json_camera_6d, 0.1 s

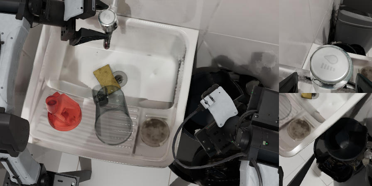R 179 65 872, -27 -13 95, 78 -61 13, 98. L -86 -167 844, 89 7 45, 2 98 -20, 70. Camera 1073, 0 -19 -98
{"right": {"position": [0.179, 0.065, 0.872], "rotation": [-0.569, -0.778, -0.266, 0.778, -0.615, 0.132], "gripper": 0.098}, "left": {"position": [-0.086, -0.167, 0.844], "rotation": [0.450, -0.191, -0.872, 0.025, 0.979, -0.202], "gripper": 0.070}}

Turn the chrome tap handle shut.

{"right": {"position": [0.179, 0.065, 0.872], "rotation": [-0.570, -0.778, -0.265, 0.778, -0.615, 0.131], "gripper": 0.098}, "left": {"position": [-0.112, -0.157, 0.822], "rotation": [0.422, -0.294, -0.857, 0.153, 0.955, -0.253], "gripper": 0.070}}
